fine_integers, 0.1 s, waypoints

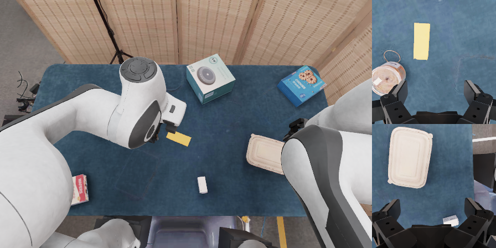R 320 -246 303, -4 1 -100, -100 -2 4, 85. L 388 136 201, 2 0 -100, -98 18 -2, 74. Camera 163 17 844, 36 5 -93, 14 -99 0
32009,-24580,30284,22269,-21855,-482,8500,38806,13649,20114,-19999,24072,-160,7396

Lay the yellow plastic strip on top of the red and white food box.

32009,-24580,30284,22269,-21855,-483,8500,40547,10113,14338,-19674,24566,-14,7400
